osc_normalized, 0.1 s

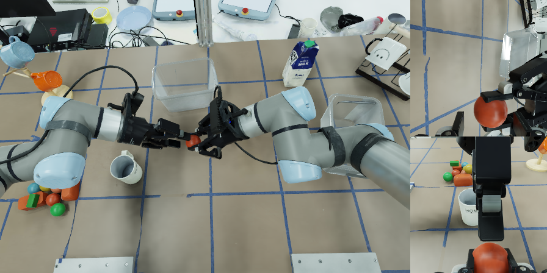R 425 42 210, -1 82 -58, 100 1 0, 35. L 424 70 224, 0 -82 -58, 2 -58 82, 58. Camera 176 -21 795, 41 4 -91, -2 -100 -5

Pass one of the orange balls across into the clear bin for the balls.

[0.012, -0.167, -0.003, -0.051, 0.008, -0.014, 1.00, 0.000, 0.170, -0.015, 0.059, 0.050, 0.094, -0.33]
